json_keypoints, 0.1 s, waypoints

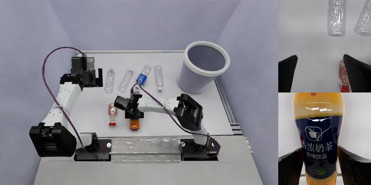R 174 69 38, 33 0 -94, 1 -100 0, 59. L 327 307 186, 63 0 -78, 1 -100 0, 86. Camera -113 42 851, 49 0 -87, -1 -100 0
{"right": {"points": [134.0, 68.8, 151.2, 173.2, 108.2, 37.7, 173.9, 29.1, 38.1]}, "left": {"points": [251.4, 306.6, 278.8, 327.5, 254.2, 185.8, 326.9, 359.8, 185.8]}}

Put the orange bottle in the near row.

{"right": {"points": [134.6, 67.0, 150.3, 174.0, 84.8, 36.7, 174.1, 46.4, 37.2]}, "left": {"points": [251.6, 306.3, 279.1, 327.6, 253.7, 186.1, 326.9, 359.5, 185.9]}}
